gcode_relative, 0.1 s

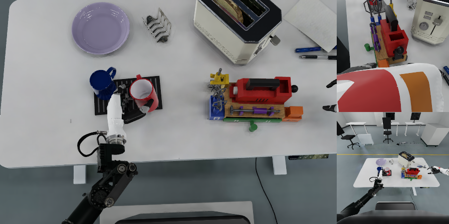R 445 -417 165, 25 76 -59, 95 -31 0, 56, tips -52 96 198, -57 169 213, -55 106 159, -75 108 152, -96 111 146. L 487 103 114, 66 -74 10, 74 63 -23, 69, tips 33 93 188, 36 191 197, 42 129 142, 58 138 132, 77 146 123. Camera 166 35 1075, 26 -1 -97, -3 -100 0

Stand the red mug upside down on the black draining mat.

T1 G91 G1 X0.0 Y0.0 Z0.0 A0.0 B0.0 C0.0 S60.4
T2 G91 G1 X0.0 Y0.6 Z1.3 A-3.2 B2.5 C0.4 S60.7
